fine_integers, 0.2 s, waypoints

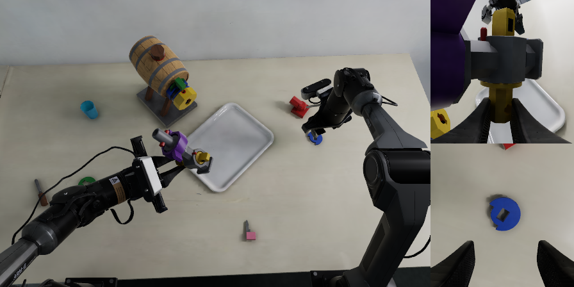R 422 -320 80, 3 -4 -100, 40 -92 5, 58. L 267 72 226, 51 -79 -34, -80 -28 -53, 20. Camera 2 -4 857, 44 -1 -90, -3 -100 0
42229,-32040,7993,30316,6307,264,5790,26655,7242,22649,16675,-17245,16544,1975

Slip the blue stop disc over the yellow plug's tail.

42667,-32173,7167,30722,5814,55,5838,26642,7226,22659,16682,-17256,16533,776
